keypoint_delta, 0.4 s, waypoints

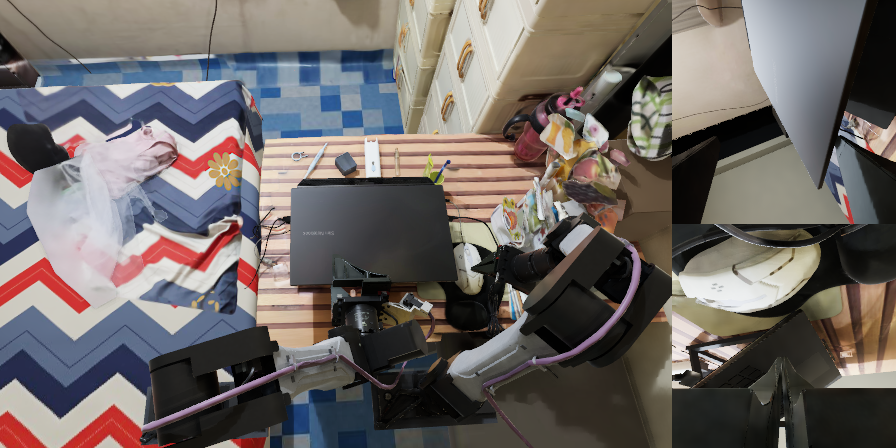R 316 824 229, -28 96 8, -33 -2 -94, 0. L 9 746 199, -5 40 92, -3 92 -40, 87. Camera 921, 0 93 38, 100 0 0

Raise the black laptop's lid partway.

R500500500500500500500500500 L502443503494466528484463494
